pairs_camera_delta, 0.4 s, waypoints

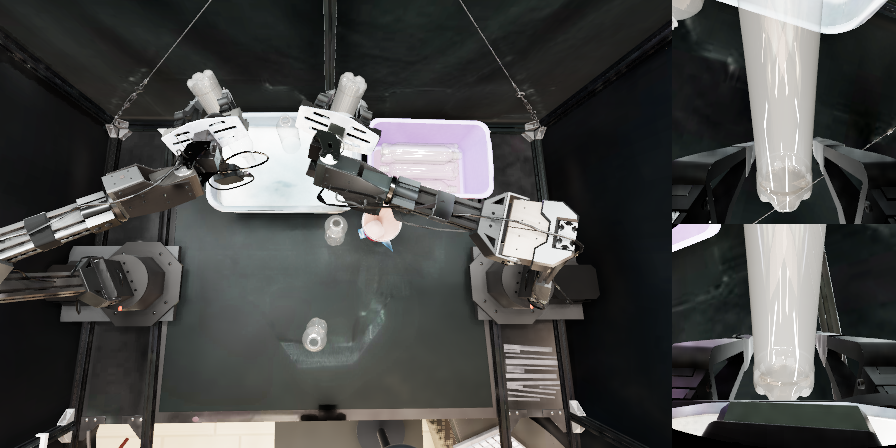R 21 -243 633, 18 -72 67, -93 -34 -12, 50. L -239 -244 624, -5 -79 61, -96 20 18, 50. Camera 857, 3 -18 -98

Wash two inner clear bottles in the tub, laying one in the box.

R: position x=+86 y=+22 z=+41 rotation rx=-21.4 ry=-5.4 rz=+12.9 grip=-25 | L: position x=+47 y=+21 z=-7 rotation rx=+3.3 ry=+9.9 rz=-7.5 grip=-26
